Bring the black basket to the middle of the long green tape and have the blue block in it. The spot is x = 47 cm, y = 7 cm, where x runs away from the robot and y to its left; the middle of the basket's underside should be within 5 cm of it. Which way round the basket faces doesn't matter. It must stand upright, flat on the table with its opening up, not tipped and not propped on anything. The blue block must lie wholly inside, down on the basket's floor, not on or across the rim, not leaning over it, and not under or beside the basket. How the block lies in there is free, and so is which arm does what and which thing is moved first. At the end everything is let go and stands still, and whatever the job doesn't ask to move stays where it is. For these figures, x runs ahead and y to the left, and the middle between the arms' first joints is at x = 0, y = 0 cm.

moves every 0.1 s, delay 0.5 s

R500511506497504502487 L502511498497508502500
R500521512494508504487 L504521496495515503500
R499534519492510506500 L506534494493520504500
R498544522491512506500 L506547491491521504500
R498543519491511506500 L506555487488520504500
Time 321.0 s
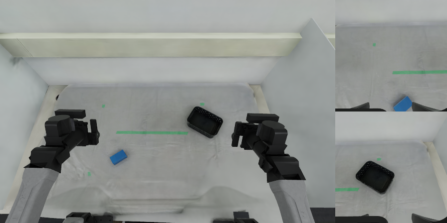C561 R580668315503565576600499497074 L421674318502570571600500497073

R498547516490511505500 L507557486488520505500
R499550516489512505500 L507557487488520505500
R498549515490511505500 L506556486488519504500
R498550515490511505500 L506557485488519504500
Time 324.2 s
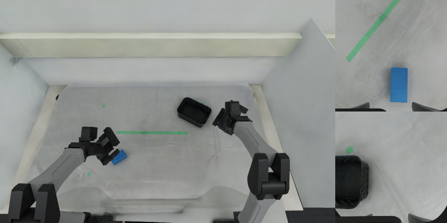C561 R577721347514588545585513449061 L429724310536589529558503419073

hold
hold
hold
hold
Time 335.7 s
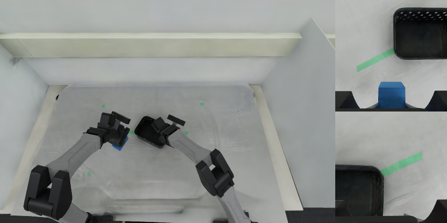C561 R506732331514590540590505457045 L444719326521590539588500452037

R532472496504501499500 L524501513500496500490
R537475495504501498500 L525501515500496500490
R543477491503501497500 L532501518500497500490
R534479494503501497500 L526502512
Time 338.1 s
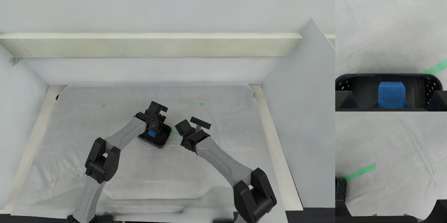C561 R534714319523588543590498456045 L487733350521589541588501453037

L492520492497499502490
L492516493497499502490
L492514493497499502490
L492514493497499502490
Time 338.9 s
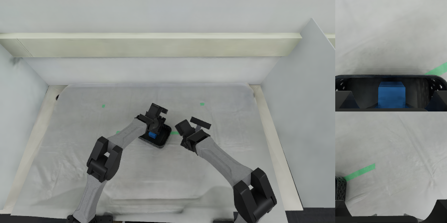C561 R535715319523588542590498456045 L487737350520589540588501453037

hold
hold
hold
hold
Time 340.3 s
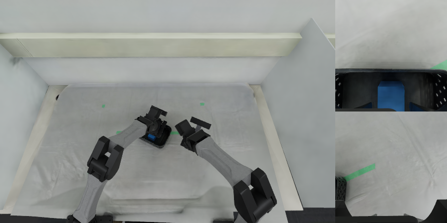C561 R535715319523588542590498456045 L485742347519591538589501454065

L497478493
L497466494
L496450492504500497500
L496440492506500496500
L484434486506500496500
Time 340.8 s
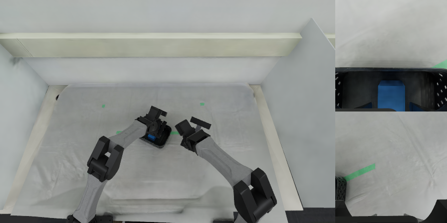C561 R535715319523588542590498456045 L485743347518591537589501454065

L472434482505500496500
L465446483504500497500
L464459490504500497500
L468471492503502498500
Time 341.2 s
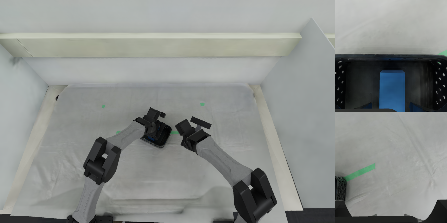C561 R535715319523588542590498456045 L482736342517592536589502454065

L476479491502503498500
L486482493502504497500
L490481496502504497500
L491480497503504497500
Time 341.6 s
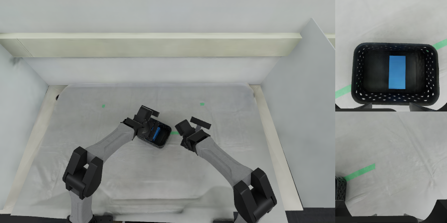C561 R535715319523588542590498456045 L472720336518589541590502457064

L491481498503504497500
L491482497503504497500
L493483498503503497500
L494484498503503497500
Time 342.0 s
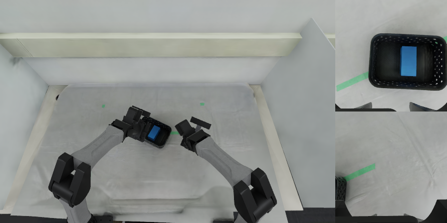C561 R535715319523588542590498456045 L465718333517590541590502457064

L494484499503503497500
L494484499503503497500
L497484500503503497500
L500485501503503497500
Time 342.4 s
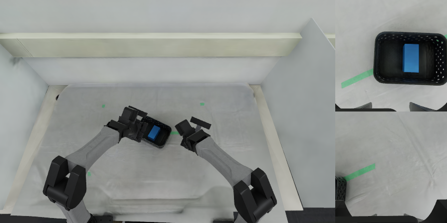C561 R535715319523588542590498456045 L462716332518589541590502457064

L501486501503503497500
L501487501503503497500
L501487501503503497500
L501487501503503497500
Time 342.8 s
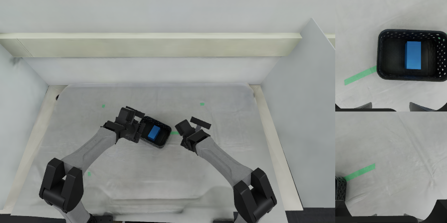C561 R535715319523588542590498456045 L459715331518589541590502457064

L502488502503502497500
L501493501
hold
hold
hold
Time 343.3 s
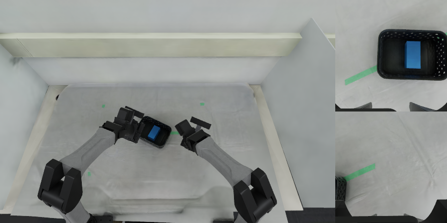C561 R535715319523588542590498456045 L459714331519589542590501456064

hold
hold
hold
hold
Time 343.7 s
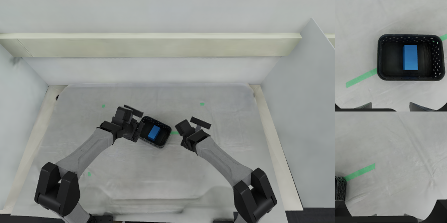C561 R535715319523588542590498456045 L459711332522587543589500454064

hold
hold
hold
hold
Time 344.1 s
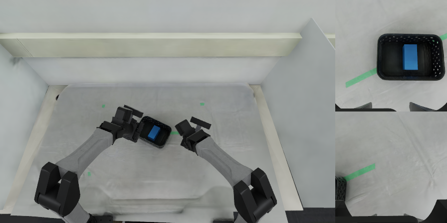C561 R535715319523588542590498456045 L459711332522587543589500454064

hold
hold
hold
hold
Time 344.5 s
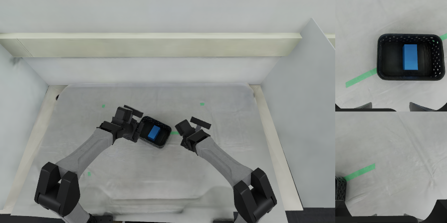C561 R535714319523588542590498456045 L459711332522587543589500454064

done
